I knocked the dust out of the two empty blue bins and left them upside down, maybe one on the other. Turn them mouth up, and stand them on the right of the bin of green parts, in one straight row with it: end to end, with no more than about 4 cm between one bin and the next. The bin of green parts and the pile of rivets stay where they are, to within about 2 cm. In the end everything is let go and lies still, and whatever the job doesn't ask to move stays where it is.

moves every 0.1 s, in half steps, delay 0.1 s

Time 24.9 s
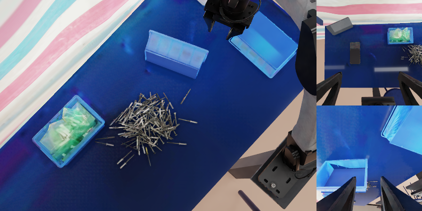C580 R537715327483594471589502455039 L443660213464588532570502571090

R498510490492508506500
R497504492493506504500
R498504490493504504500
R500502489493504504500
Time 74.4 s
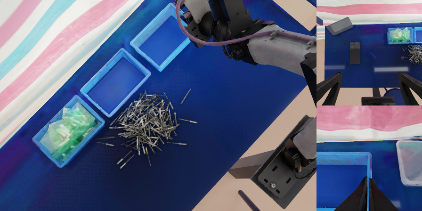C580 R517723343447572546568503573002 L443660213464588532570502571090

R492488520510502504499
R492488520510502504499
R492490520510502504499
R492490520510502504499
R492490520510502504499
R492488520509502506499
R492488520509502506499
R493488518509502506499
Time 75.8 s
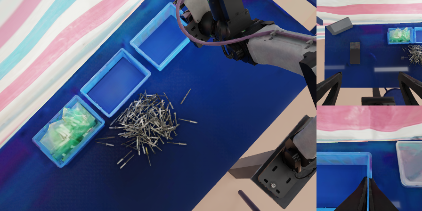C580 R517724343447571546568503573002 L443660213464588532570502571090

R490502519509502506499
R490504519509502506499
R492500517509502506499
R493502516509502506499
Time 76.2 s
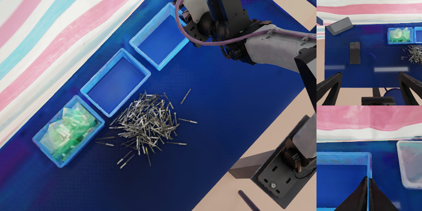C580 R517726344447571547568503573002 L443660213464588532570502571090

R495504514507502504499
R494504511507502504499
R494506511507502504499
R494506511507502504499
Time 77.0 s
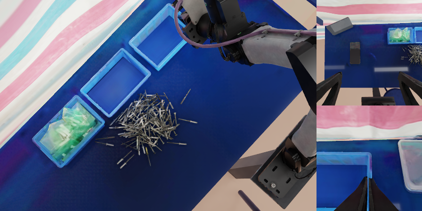C580 R516728345447570548568502573002 L443660213464588532570502571090

R500500500500500500499
hold
hold
R501500499499500499528
R501500499499500499528
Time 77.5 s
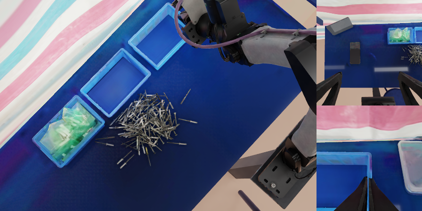C580 R516729345446569548568502573006 L443660213464588532570502571090

R501500499499500499519
hold
hold
hold
R501482499
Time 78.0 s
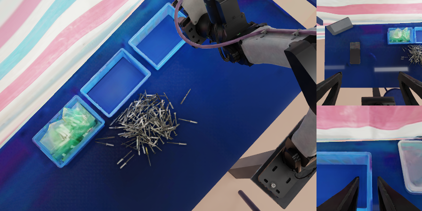C580 R516729345446569548568502573028 L443660213464588532570502571090

R503464497
R504428496
R503394500506500503500
R507366498503502500500
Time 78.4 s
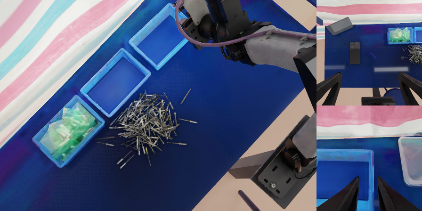C580 R517725342448572546569504573028 L443660213464588532570502571090

R513360493499502496500
R528376471486502483500
R543398447476502473500
R552440433473502471500
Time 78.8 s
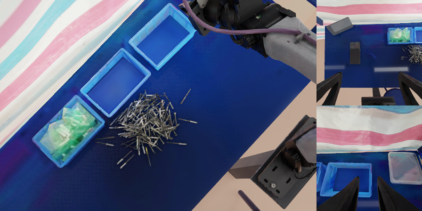C580 R518701342449572546569503572028 L443660213464588532570502571090

R550472429476500473500
R546496436480500478500
R535498450486498483500
R522486471493498490500
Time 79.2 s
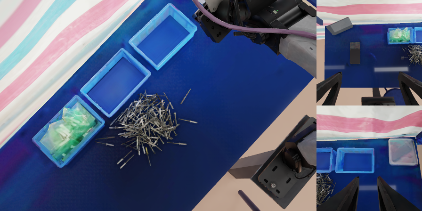C580 R525695331458583536570504572028 L443660213464588532570502571090

R514476483
R508474491
R506474494507498501500
R504478496508498500500
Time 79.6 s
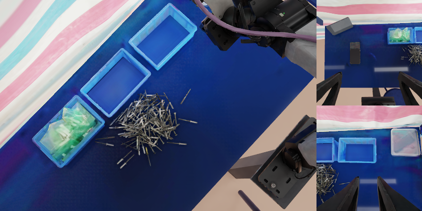C580 R528695326461587532569505572028 L443660213464588532570502571090

R506482494507498501500
R504484493507498501500
R503486497507500501500
R501492501
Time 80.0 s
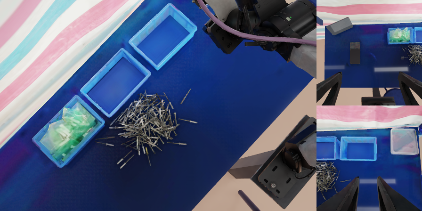C580 R529692324461586532569504572028 L443660213464588532570502571090

R499498504
R500500506
R499498507
R499498507
R499498507
R499498507
R499498507
R497498509
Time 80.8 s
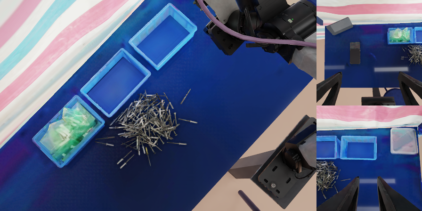C580 R530692324462587532569504572028 L443660213464588532570502571090

R497496509
R494494509
R496494507
R496494507
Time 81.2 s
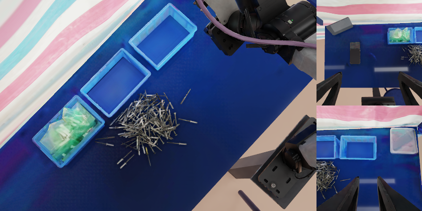C580 R530693324462586533569503572028 L443660213464588532570502571090

R496494507
R496494507
R496494507
R497496506
R497496503
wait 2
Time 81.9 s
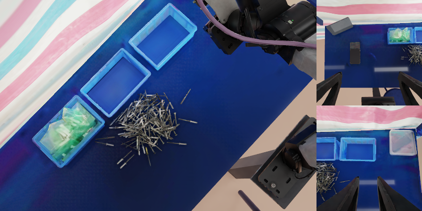C580 R530692325461586534569503572028 L443660213464588532570502571090

hold
hold
hold
hold
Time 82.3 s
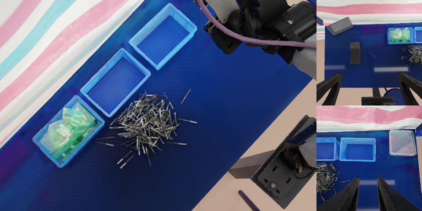C580 R529692325461585534569503572028 L443660213464588532570502571090

hold
hold
hold
hold
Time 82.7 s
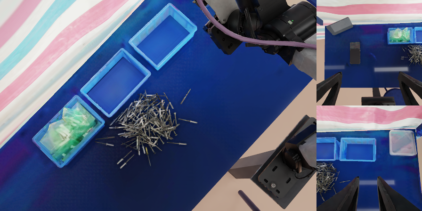C580 R529692325461585534569503572028 L443660213464588532570502571090

hold
hold
hold
hold
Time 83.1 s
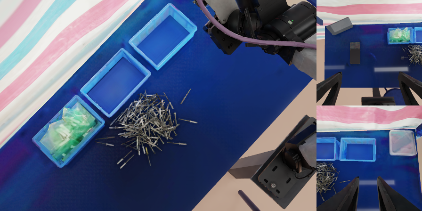C580 R529692325461585534569503572028 L443660213464588532570502571090

done
